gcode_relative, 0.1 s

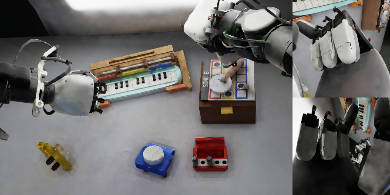R 548 -131 141, -14 25 -96, -69 -72 -9, 32, tips 39 103 69, 42 45 76, 22 76 5, 36 77 -8, 48 76 -26. L 485 203 66, 23 20 -95, 9 -98 -18, 0, tips 37 -79 60, 36 -51 62, 23 -70 6, 37 -68 -8, 51 -65 -21. Camera 6 -211 719, 56 29 -77, 20 -96 -22

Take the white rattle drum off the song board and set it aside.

T1 G91 G1 X-0.4 Y-5.6 Z-1.0 A-0.3 B0.3 C1.5 S39.0
